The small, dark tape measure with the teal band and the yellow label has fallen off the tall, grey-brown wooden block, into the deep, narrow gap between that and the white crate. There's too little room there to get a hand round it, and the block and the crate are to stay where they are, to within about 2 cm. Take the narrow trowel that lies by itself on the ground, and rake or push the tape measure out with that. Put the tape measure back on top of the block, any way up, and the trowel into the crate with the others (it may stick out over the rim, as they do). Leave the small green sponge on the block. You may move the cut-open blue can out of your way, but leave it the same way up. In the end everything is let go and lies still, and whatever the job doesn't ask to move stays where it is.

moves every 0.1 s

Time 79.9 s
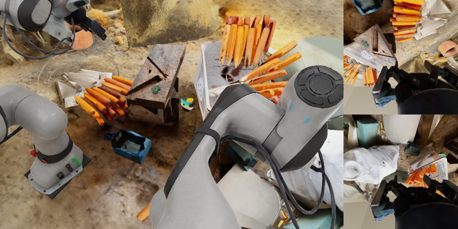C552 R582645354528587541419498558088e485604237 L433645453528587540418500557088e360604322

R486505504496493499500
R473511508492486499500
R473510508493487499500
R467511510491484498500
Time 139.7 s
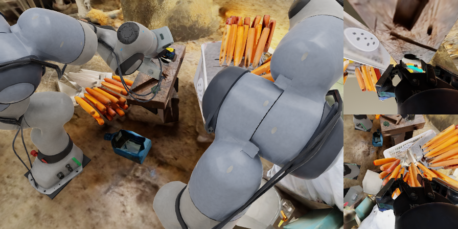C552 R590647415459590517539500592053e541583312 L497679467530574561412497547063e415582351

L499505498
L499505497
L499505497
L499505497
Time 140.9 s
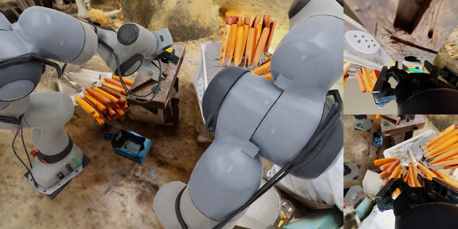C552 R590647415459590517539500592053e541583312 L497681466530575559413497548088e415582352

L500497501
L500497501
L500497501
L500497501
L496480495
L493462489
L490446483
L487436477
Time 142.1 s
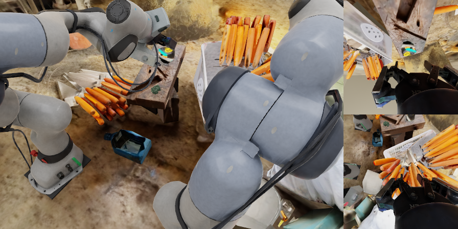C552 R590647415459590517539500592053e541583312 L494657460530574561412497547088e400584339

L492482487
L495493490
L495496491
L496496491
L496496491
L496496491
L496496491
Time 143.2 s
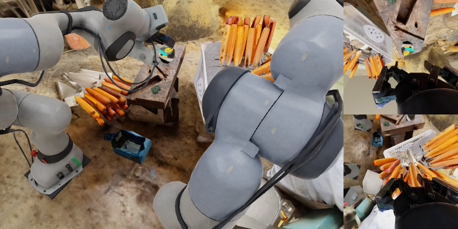C552 R590647415459590517539500592053e541583312 L493655458530574560412497548088e397586335

L498497497
L498498498
L498499498
L498499498
L498499498
L498499498
L498499498
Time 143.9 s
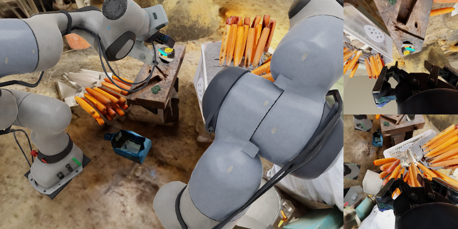C552 R590647415459590517539500592053e541583312 L493654457530574560412497548088e397586334

L498498499
L498499499
L498499500
hold
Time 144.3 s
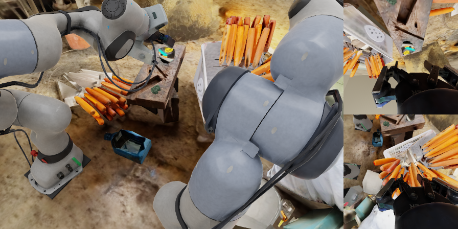C552 R590647415459590517539500592053e541583312 L492654457530574560412497548088e397586334

hold
hold
hold
hold
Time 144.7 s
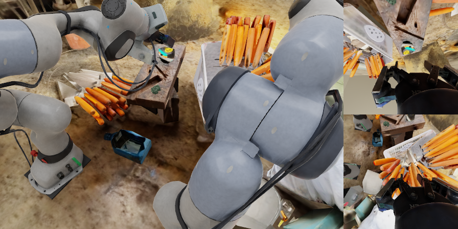C552 R590647415459590517539500592053e541583312 L492654457530574560412497548088e397586334

hold
hold
hold
hold
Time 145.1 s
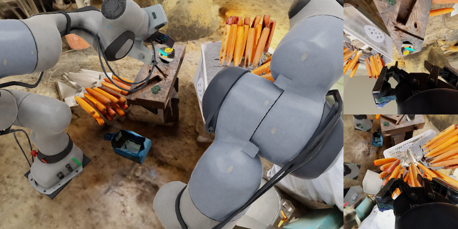C552 R590647415459590517539500592053e541583312 L492654457530574560412497548088e397586334

hold
hold
hold
hold
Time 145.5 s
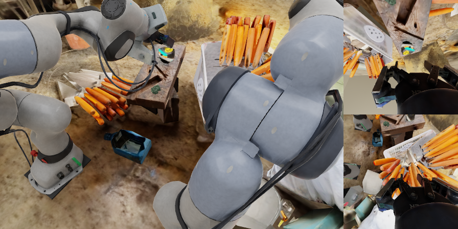C552 R590647415459590517539500592053e541583312 L492654457530574560412497548088e397586334

done
